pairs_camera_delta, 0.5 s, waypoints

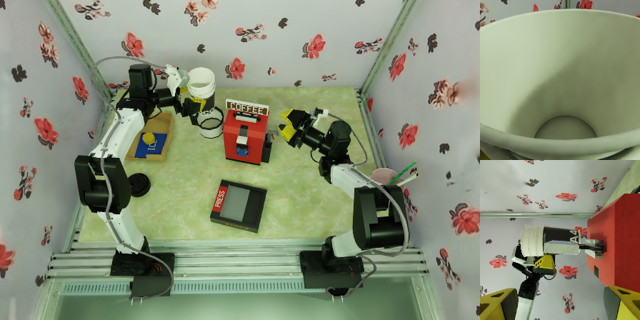R 136 -124 896, -80 -52 29, 1 47 88, 60. L -133 -214 912, 88 -22 43, 42 78 -46, 76. Camera 985, -1 -49 -87

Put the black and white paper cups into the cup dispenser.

R: position x=+0 y=+0 z=+0 rotation rx=+0.1 ry=+0.0 rz=+0.0 grip=+1 | L: position x=+6 y=+24 z=+30 rotation rx=+0.7 ry=+0.4 rz=+2.0 grip=-2
